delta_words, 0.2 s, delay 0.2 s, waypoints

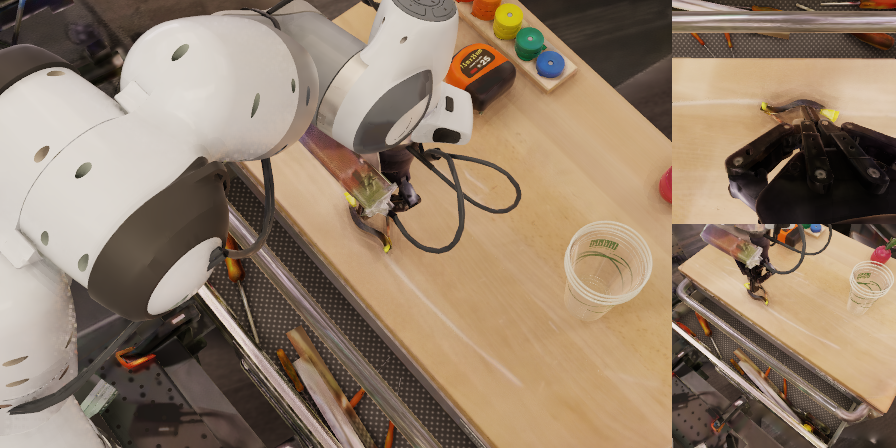R 40 1195 591, -13 97 -19, -64 6 77, 3. Camera 1231, 0 90 43, 100 0 0

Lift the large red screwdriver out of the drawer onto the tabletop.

R left 69 up 2 near 23 tipaway 4 ccw 3 tipleft 3 open 60
